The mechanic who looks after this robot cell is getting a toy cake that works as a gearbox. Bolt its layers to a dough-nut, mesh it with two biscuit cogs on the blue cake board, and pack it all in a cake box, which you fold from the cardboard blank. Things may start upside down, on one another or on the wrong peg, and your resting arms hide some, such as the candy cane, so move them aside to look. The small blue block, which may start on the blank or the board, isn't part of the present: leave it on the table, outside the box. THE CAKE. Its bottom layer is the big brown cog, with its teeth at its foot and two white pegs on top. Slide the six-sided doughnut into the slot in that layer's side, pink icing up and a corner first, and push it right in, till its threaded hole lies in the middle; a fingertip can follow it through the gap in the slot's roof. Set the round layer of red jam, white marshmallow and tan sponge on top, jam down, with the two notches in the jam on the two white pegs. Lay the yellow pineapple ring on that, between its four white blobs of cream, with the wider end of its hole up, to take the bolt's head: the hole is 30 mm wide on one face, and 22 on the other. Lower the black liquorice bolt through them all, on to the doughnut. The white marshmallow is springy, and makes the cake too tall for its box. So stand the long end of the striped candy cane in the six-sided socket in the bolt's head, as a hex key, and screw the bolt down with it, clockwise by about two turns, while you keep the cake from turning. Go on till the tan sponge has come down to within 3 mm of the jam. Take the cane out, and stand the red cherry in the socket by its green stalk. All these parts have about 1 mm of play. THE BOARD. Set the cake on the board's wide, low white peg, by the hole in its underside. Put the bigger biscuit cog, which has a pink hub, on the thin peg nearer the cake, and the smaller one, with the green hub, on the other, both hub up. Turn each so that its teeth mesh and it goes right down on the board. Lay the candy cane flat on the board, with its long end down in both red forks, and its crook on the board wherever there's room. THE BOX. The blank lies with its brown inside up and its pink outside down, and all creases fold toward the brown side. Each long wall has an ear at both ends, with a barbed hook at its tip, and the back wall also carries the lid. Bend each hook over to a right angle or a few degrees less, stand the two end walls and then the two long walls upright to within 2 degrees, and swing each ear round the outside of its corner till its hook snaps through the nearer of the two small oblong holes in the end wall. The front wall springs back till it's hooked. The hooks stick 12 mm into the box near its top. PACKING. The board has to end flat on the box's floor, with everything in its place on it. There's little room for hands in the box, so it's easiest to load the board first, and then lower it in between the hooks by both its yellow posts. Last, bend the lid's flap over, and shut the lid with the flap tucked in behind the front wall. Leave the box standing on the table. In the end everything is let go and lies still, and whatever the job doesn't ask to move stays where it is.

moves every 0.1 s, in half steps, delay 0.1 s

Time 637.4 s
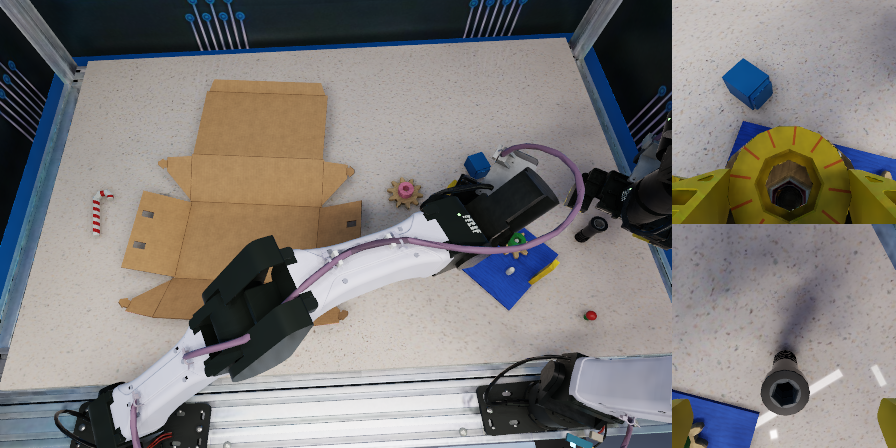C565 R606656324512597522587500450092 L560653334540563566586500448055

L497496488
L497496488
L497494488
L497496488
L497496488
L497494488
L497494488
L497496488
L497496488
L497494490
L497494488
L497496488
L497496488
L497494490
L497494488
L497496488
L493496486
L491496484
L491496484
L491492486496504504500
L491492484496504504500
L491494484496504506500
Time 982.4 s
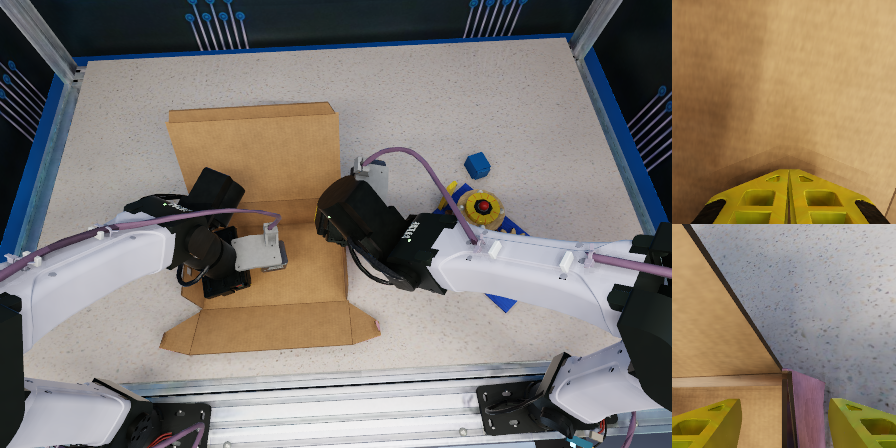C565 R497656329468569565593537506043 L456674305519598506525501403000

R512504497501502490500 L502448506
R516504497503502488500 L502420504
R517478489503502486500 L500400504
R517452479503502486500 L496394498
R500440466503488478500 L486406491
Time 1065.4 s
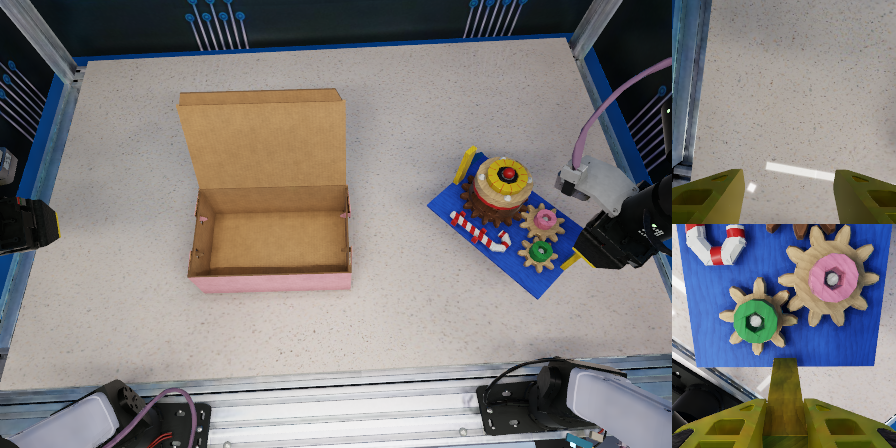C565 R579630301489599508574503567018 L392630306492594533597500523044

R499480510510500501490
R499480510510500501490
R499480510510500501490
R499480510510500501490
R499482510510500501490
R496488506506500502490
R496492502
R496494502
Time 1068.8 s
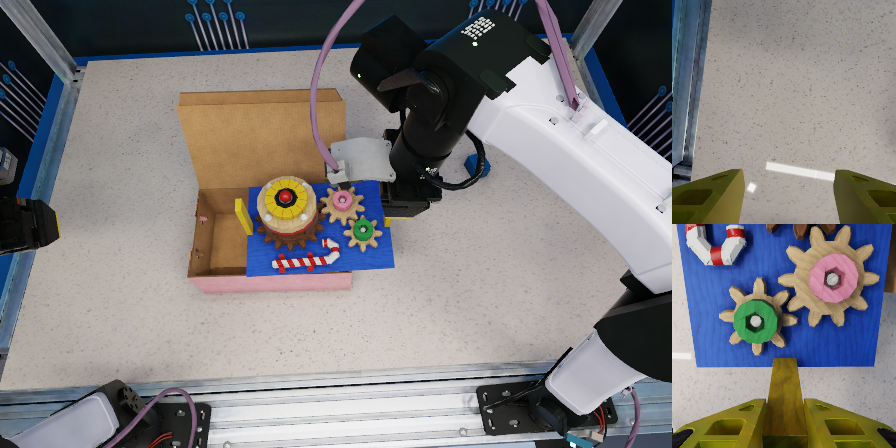C565 R512625315482598500494499600018 L392630306492594533597500523044

R426510502498508496490
R444514505498508496490
R456516508500508496490
R460518510500506496490
R460518510
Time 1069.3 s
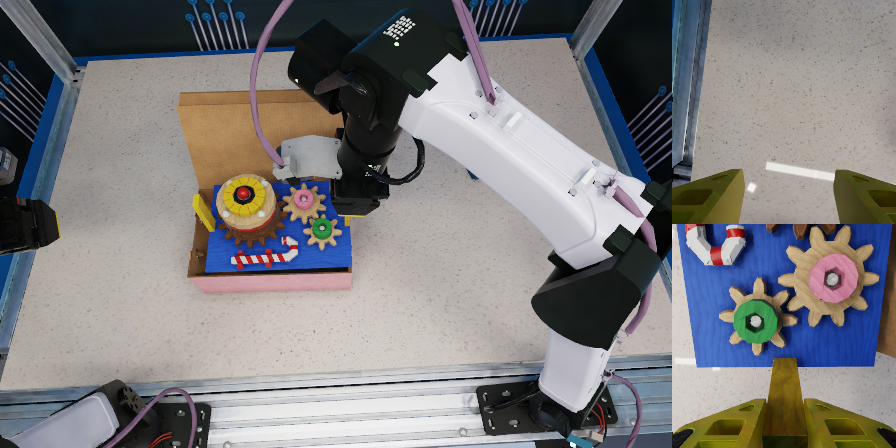C565 R499627317482598498496501600018 L392630306492594533597500523044

R468514508
R480510501
R490506499
R492502498
R490502499
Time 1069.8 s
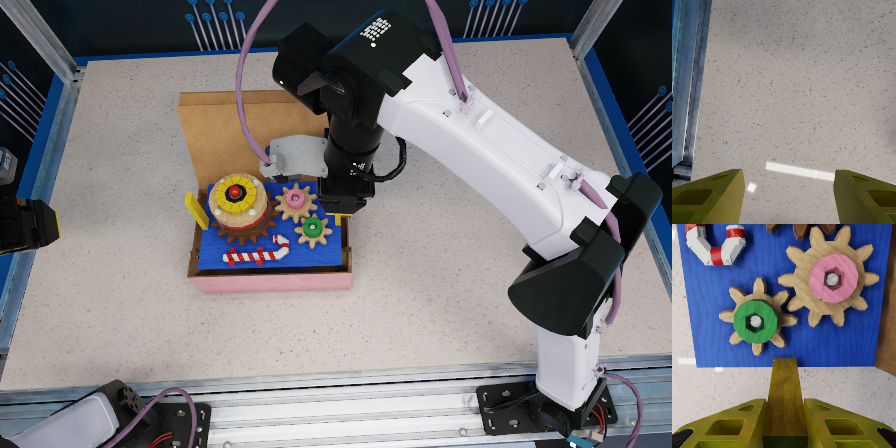C565 R496628318483599497497502600018 L392630306492594533597500523044

R490502501
R490502501
R490502501
R490504501
R490504501
R490504501
R490512503
R490520505
R490530506
R488538509
R488530509
R486516509506500504490
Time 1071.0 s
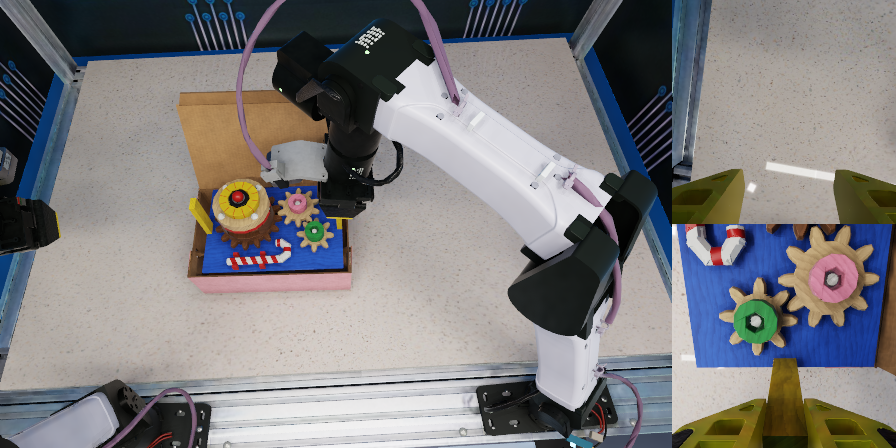C565 R496632318485599496497504600018 L392630306492594533597500523044

R486508509508500506490
R488508507506500504490
R490506505506500504490
R492502504506500504490
R492502504506500504490
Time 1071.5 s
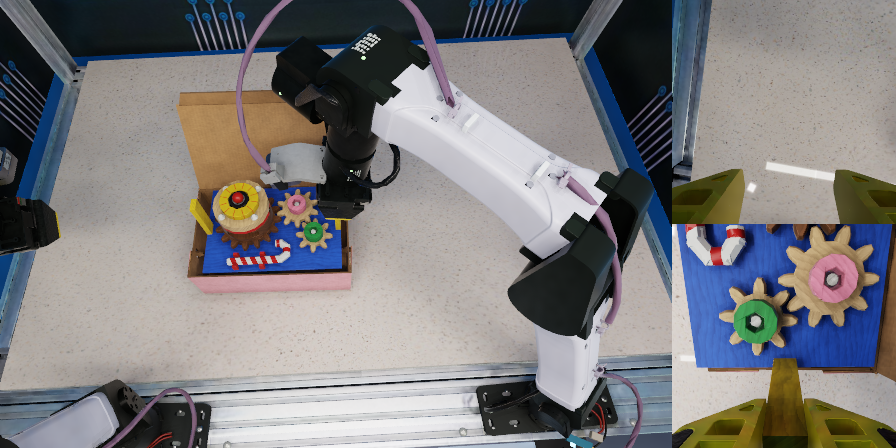C565 R496633318485599496497503600018 L392630306492594533597500523044

R492502504506500504490
R492500502506500504490
R492500502506500504490
R492500502506500504490
R494500502506500502490
R492500502506500502490
R494500502506500504490
R492500502506500504490
R492500502
R492498502506500504490
R492500502506500504490
R492498502506500504490
R492498502506500504490
R492498502506500504490
R492500502506500504490
R492498502506500504490
R494498502
R494494500
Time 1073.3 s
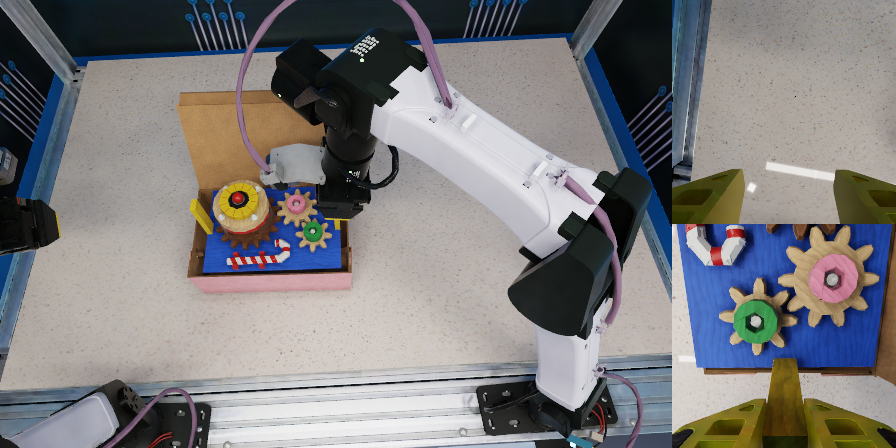C565 R496634319485599497497503600018 L392630306492594533597500523044

R494494500
R494494500
R494494500
R494494500
R496494500
R494494500
R494494500
R494494500
R494494500
R496494500
R496494500
R498492500
R500490500
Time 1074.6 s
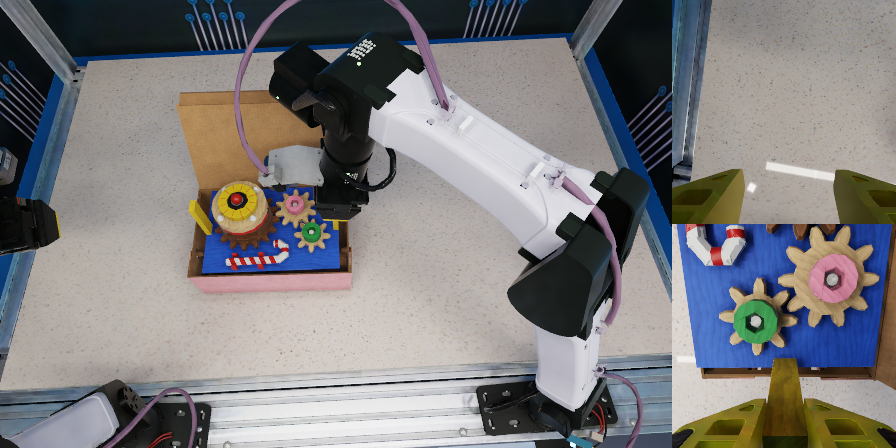C565 R495635319485599497497502600018 L392630306492594533597500523044

R500490500
R500490500
R500488500
R500488500
R500496500
R498504500
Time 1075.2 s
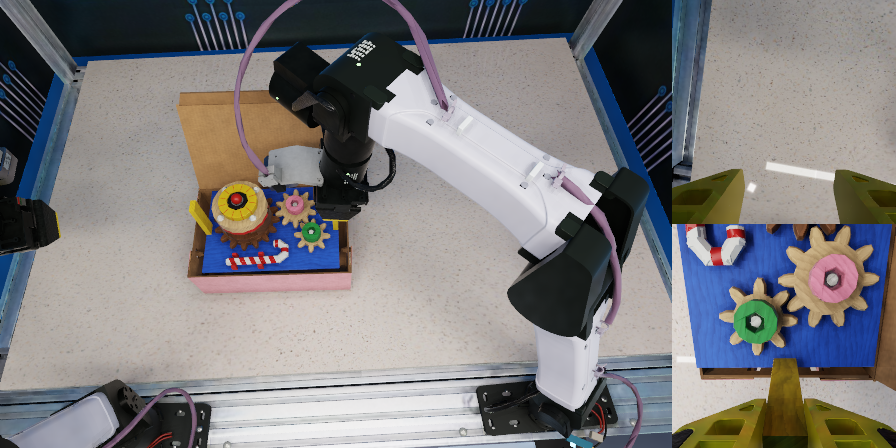C565 R495635319485599498497502600018 L392630306492594533597500523044

R498510500
R498508502
R496504502504500506490
R496502504506500506490
R496500504506500508490
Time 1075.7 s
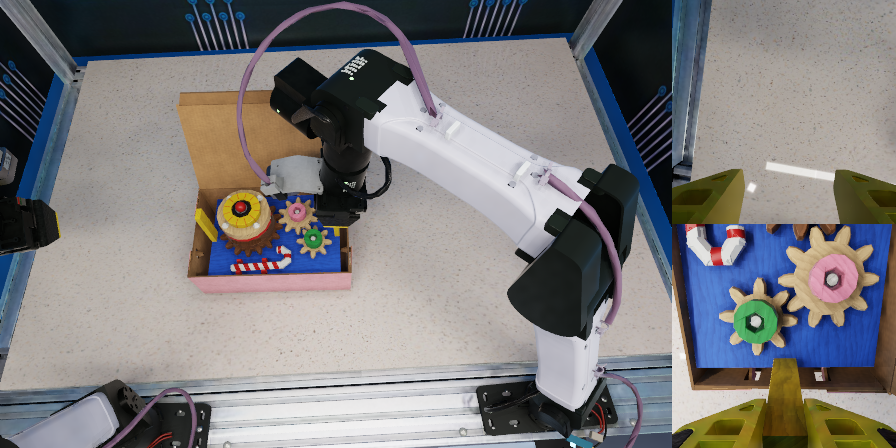C565 R495641319487599496497504600018 L392630306492594533597500523044

R496502502506500508490
R496494502506500508490
R496484502506500508490
R496478502506500508490
R498478502506500506490
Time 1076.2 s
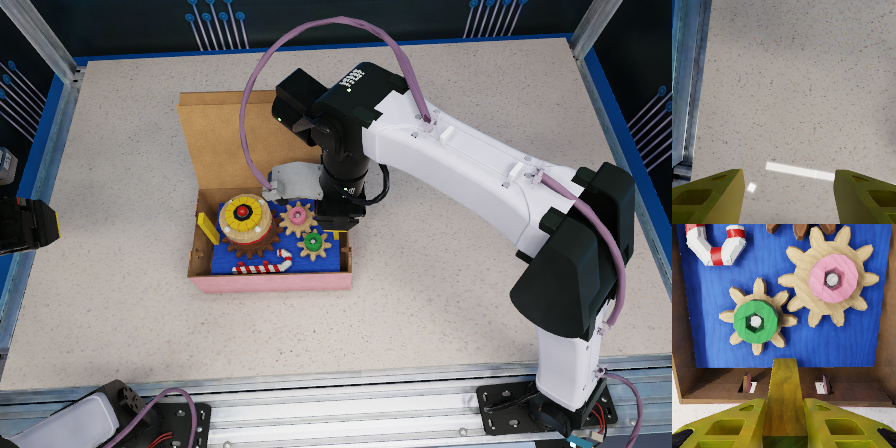C565 R495644319486599496497503600018 L392630306492594533597500523044

R500478500504500506490
R500478500504500506490
R500478500504500506490
R500478500504500506490
R500486498504500506490
R500492498504500506490
R502502498504500506490
R500508498
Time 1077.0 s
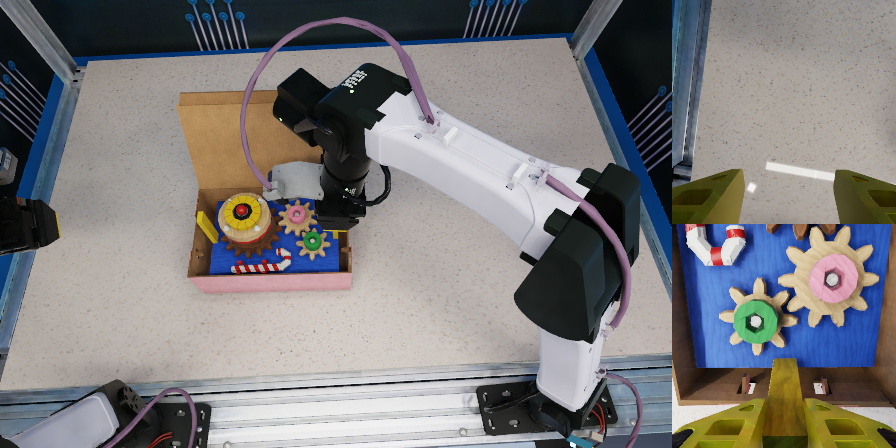C565 R495644319485599497497502600018 L392630306492594533597500523044

R498512500
R496510502
R494502502504500506490
R494494502504500506490
R496486502504500506490
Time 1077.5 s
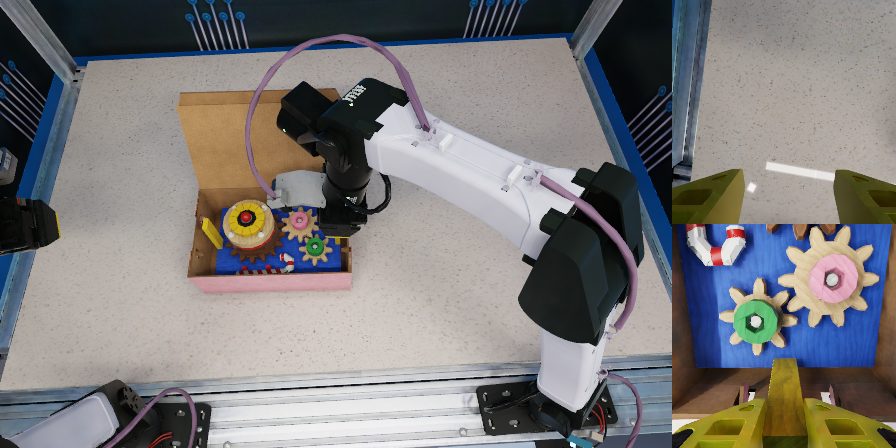C565 R495649318486599497497503600018 L392630306492594533597500523044

R496486502504500504490
R498486500
R498486500
R498486500
R498486500
R500500500
R500512500
R500524500
R500532500
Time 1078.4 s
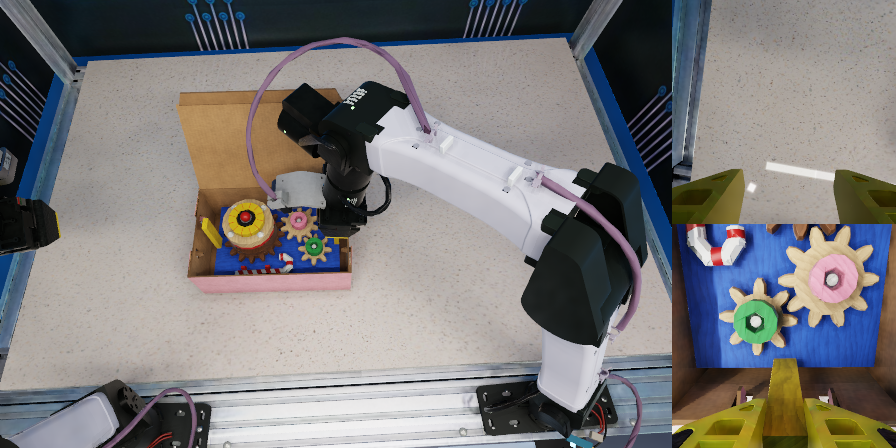C565 R495650318485599498497502600018 L392630306492594533597500523044

R496530502
R494524504504498504490
R494518504504498506490
R494510504504498506490
R496510504
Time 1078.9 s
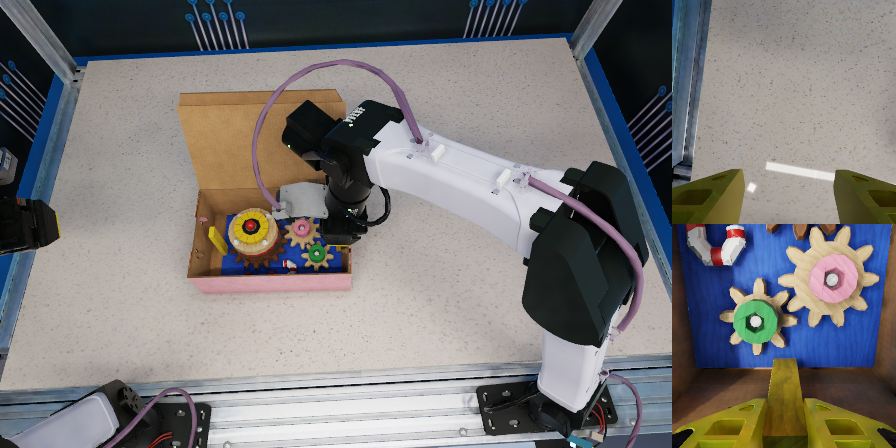C565 R496656318485599498497502600018 L392630306492594533597500523044

R496508502
R498512502
R500516500
R502514498
R504512498
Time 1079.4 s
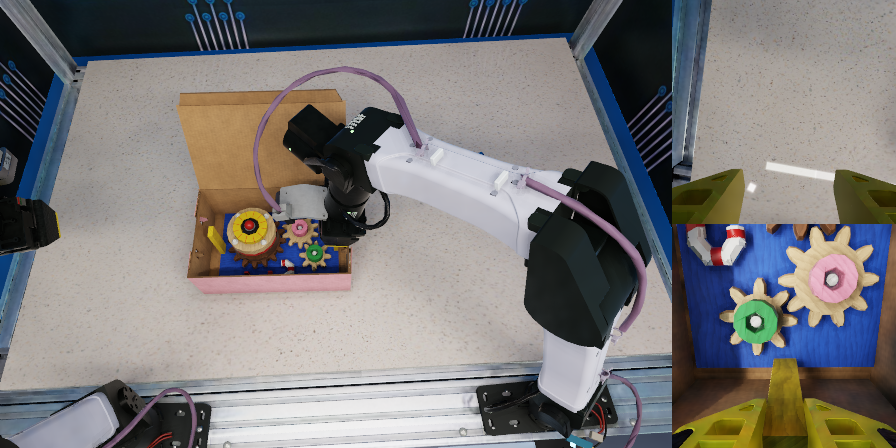C565 R495658319483599499497500600018 L392630306492594533597500523044

R504510498
R504510498
R504510498
R504510498
R504510498
R504508498
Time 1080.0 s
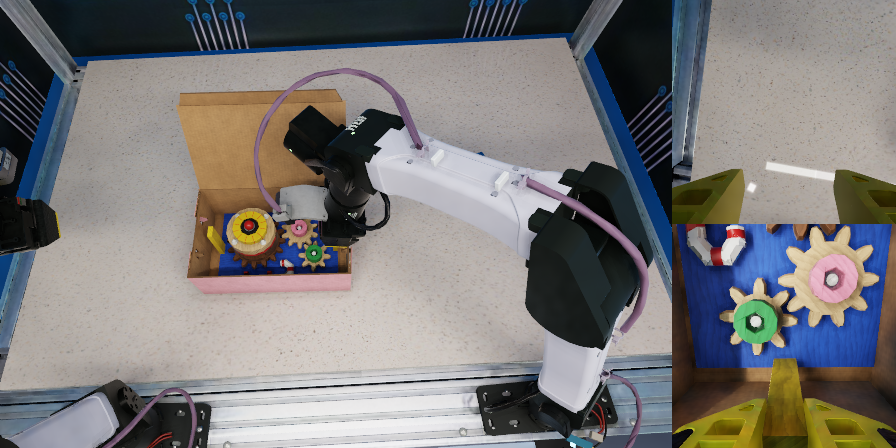C565 R495658319482598500497500600018 L392630306492594533597500523044

R504508498
R504508498
R504508498
R504508498
R504508498
R504508498
R504508498
R504508498
R504508498
R504508498
R504506498
R504506498
R504506498
R504506498
R504506498
R504506498
R504506498
R504506498
R504506498498500496514
R504506498498500496513
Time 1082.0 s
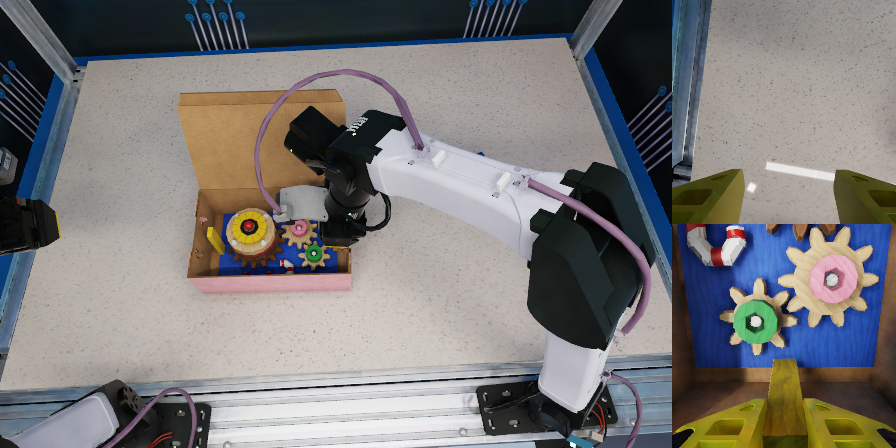C565 R495658319482598500497499600018 L392630306492594533597500523044

R504506498498500496511
R504504498
R504504498
R506504498496504496500
R506504498496504496500
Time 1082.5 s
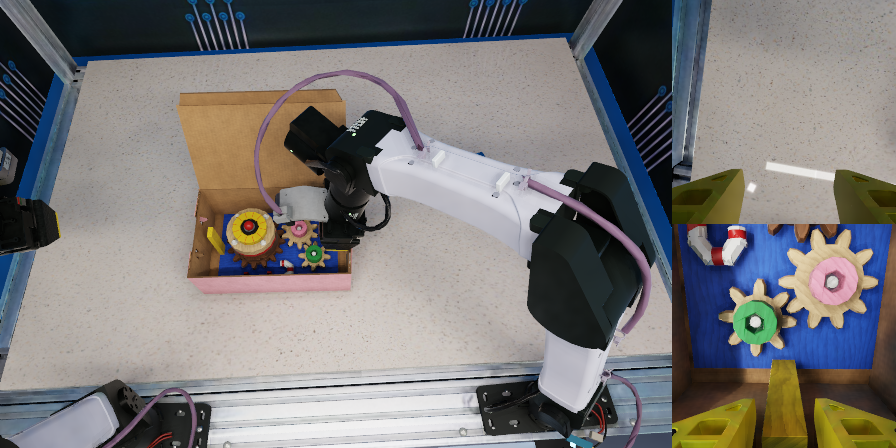C565 R495658319481598500495499600029 L392630306492594533597500523044

R506506498496504496500
R504504498496504496500
R504504498498504496500
R504504498498504496500
R506504498498504496500
R506504498496506496500
R506504498496506496500
R506504498498504496500
R506502498498504496500
R506502498496504496500
R506502498496506494500
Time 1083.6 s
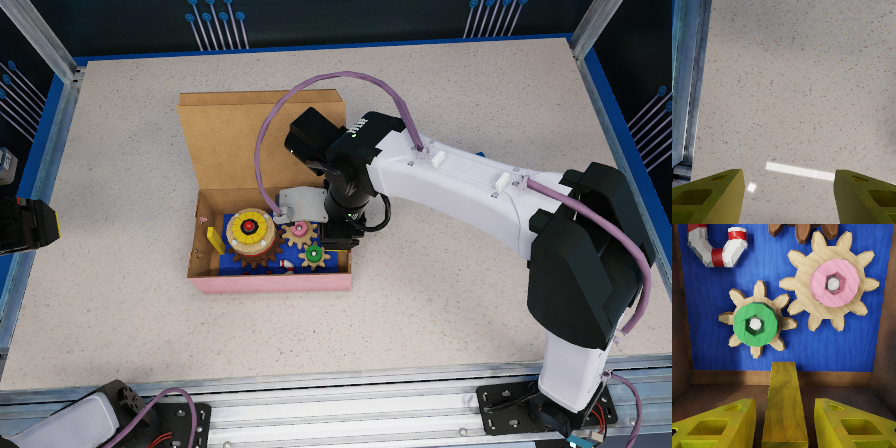C565 R494659319481598500494499600029 L392630306492594533597500523044

R506502498496504494500
R506502498496504496500
R506502500498506496500
R506502498498506496500
R506502498496506494500
R506502498496506494500
R508502498496506494500
R506502498498506496500
R506502500498506496500
R508502498496506494500
R508502498496506494500
R508502498496506494500
R506500498496506494500
R508474498498506494500 L506472504500500500511
R508446498498506496500 L512446505500500500511
R505430482510504494500 L541430522504526504506
R506424464522504493500 L572432534506552508500
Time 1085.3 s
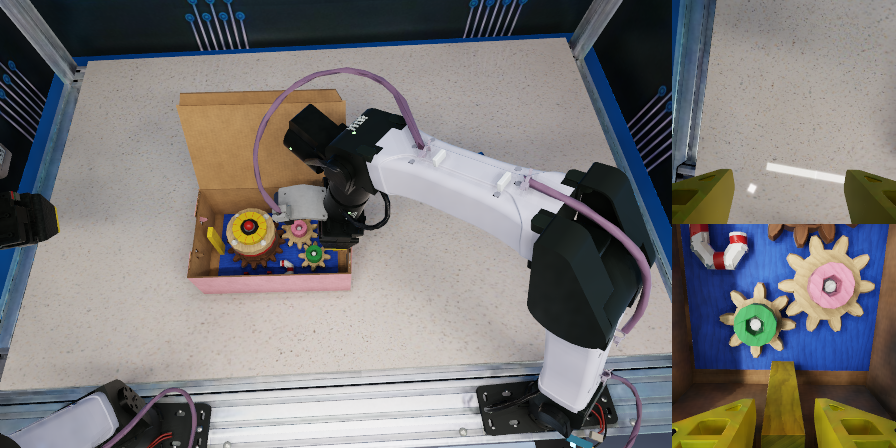C565 R494657319480598501494498600029 L392626307491594534597501522055

R510442423547502486500 L606446545505574510500
R513458397571502482500 L621452552505586512500
R509484393588508498500 L625454558507592514500
R496496414599514519500 L625454560509594514500
R489514448596522535500 L625456560511594513500
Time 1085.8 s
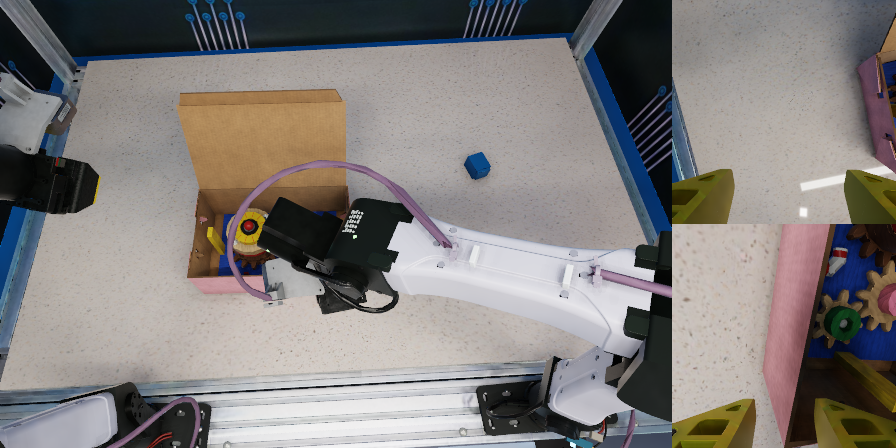C565 R495653295485595526479471594029 L412615319502591542596509475055

R477516471590526545500 L625460560513596513500
R469512512566528545500 L627464558517596515500
R468502540544528540500 L627468558519598513500
R469490560528526533500 L629472560523598513500
R479492561519524521500 L629474564525598513500
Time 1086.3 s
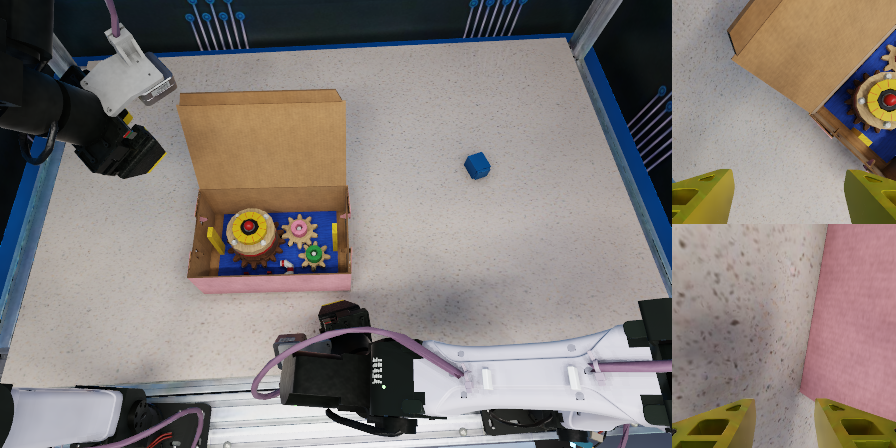C565 R495663284474578557483438577029 L434609331518589543569520430055

R491496559515520513500 L629476564527600511500
R495498554512516507500 L627476564529600511500
R500498544512512503500 L603484549522580507500
R500498532510510501500 L580494530516560505500
R501496524510510501500 L555504509506538504500
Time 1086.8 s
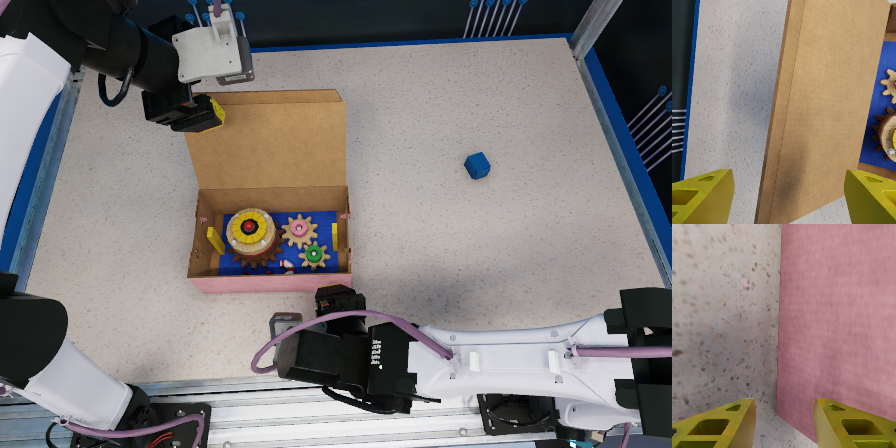C565 R492663291471573562494434575029 L458606347536584540516537408055

R503496522510510501500 L538508502502524500500
R503498520508510500500 L530510500500514498500
R505498520508510500500 L528514501500510498500
R505496520508512500500 L526514503500508498500
R505496520508512500500 L524512503500508498500
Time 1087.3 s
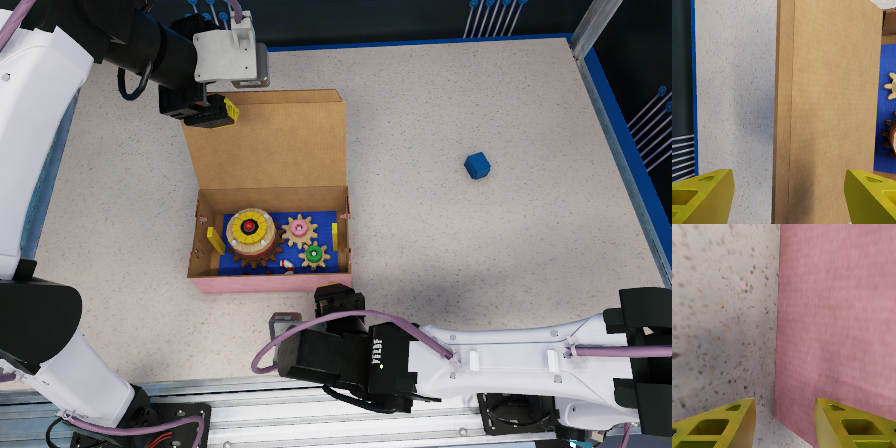C565 R492663291471573562493434574029 L462607348538584538506539408055

R505496522508512500500 L518508505502506498500
R505496520508512500500 L516508505502506496500
R505496520508512500500 L516508505502506496500
R505498520508512500500 L516504505502506496500
R505496520508512500500 L516500505502506496500
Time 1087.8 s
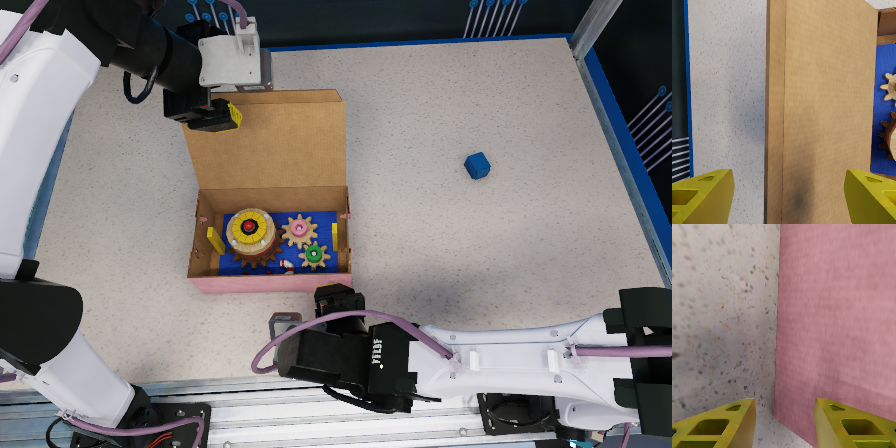C565 R492663291471573562493434574029 L463609347538585537505538407055

R505496520508512500500 L516500505504506496500
R505496520508512500500 L516498505504506496500
R505496520508512500500 L516500505502506496500
R505496520508512500500 L516500505502506496500
R503494520508512502500 L516500505502506496500
R501492516506510504500 L516500505502506496500
R499490512504506504500 L516500505502506496500
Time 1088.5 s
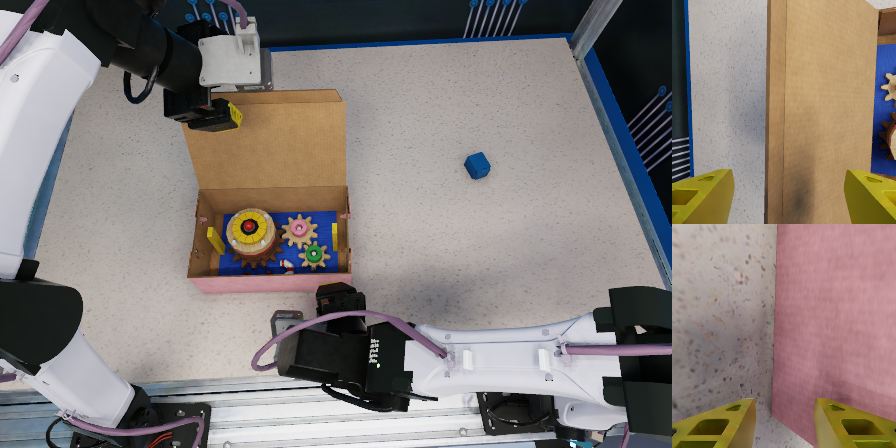C565 R493664292473572564494432573029 L463609348538585537505538408055

R496490508502504504500 L516500505502506496500
R494490506502504504500 L516500505502506498500
R494490506 L514498505
R494490504 L510496503
R494490504 L506490504
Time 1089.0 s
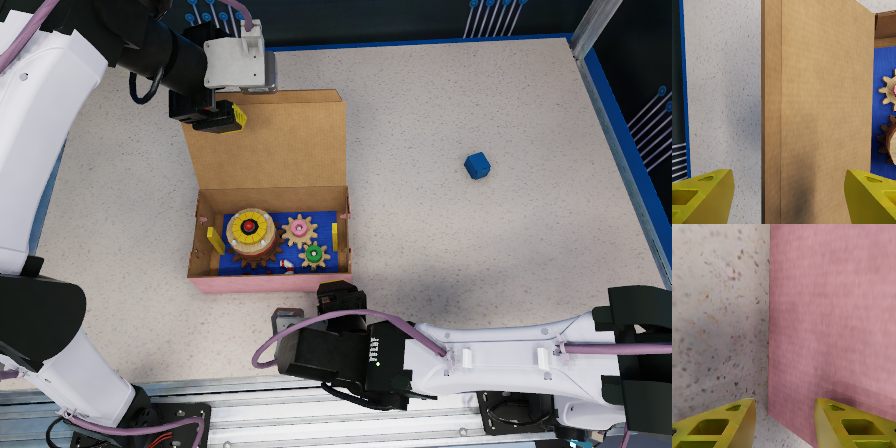C565 R493664293474571565495432573029 L464610348539585535503537407055

R494490504 L504488504
R494490504 L504488504
R494490504 L504488504
R494492504 L504488504
R494492502 L504492502
R496494502 L502494502
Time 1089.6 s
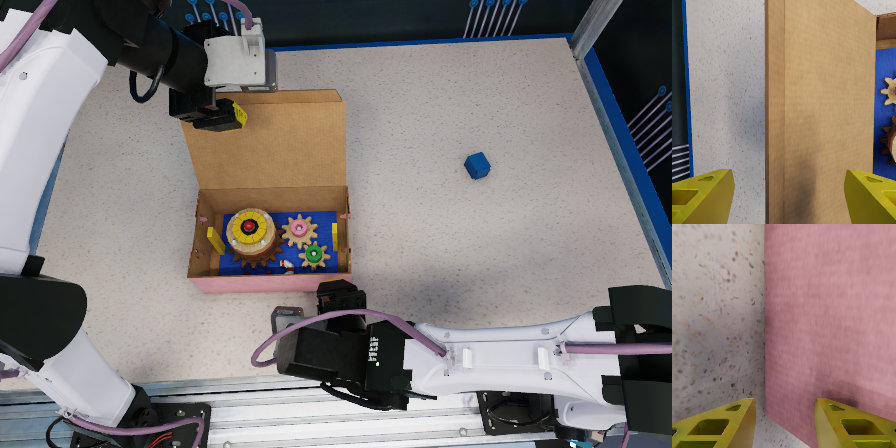C565 R493664293474571566496431572029 L464609348540585536503538407055

R496496502 L502496502
R496496502 L504496502
R496496500 L506500506
R498498500 L510504509
R498498502 L513508511
L513510513
L511510513
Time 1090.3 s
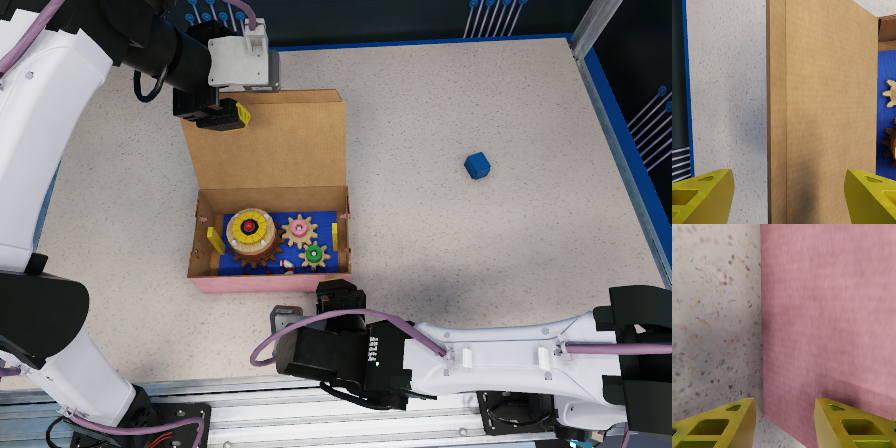C565 R493663294474570566497431572029 L466610349540584536502538408055

L511512513
L509510512
L506508508
L502506506
L502504504
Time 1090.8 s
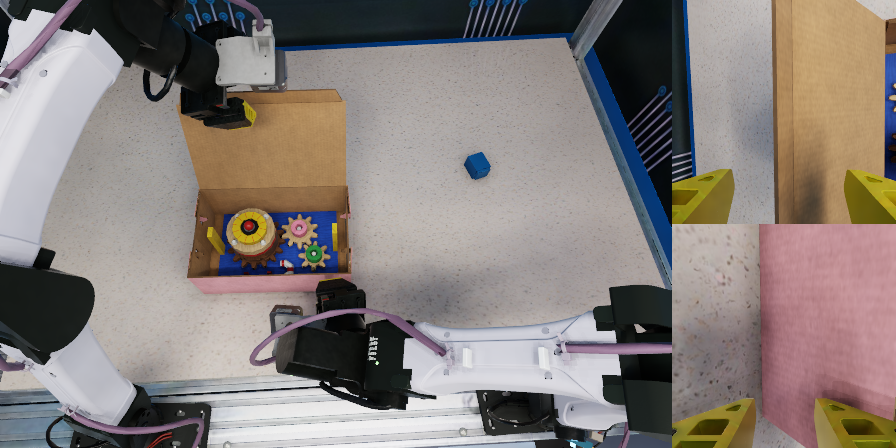C565 R493663294474570566497431572029 L467611350541584536502539408055

L500504502
L500504502
L500504502
L500504502
L500504502
L500504502
L500504502
L500504502
L500504502
L500504502
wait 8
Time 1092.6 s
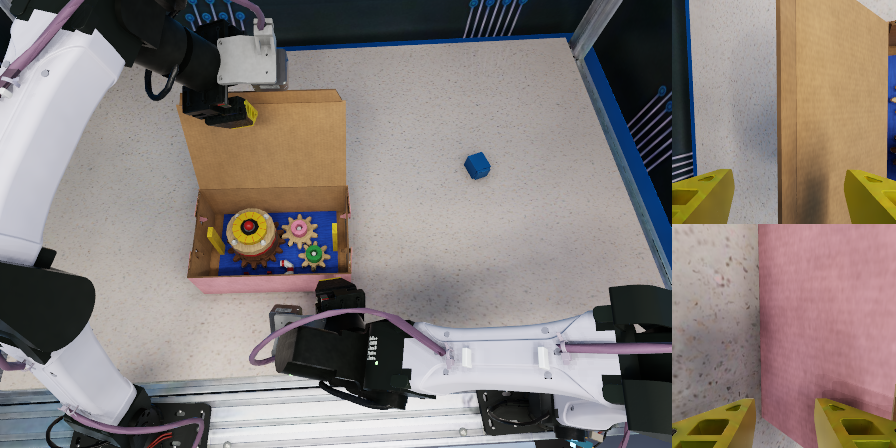C565 R492663294474570566497431572029 L467611351541584536502539408055

hold
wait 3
L502510502
L504514504
L506516506
L506514510
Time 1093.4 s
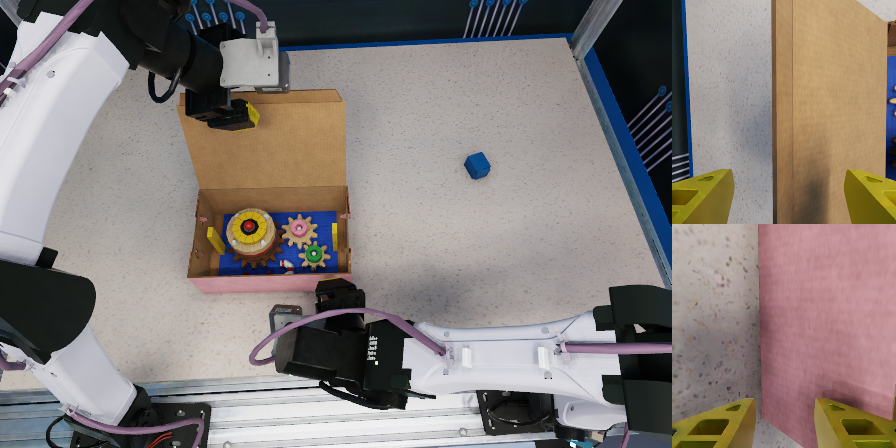C565 R492663294474570566497431572029 L468613351541584536502538408055

L506514510
L505516510
L503512510
L500504508
L498500506
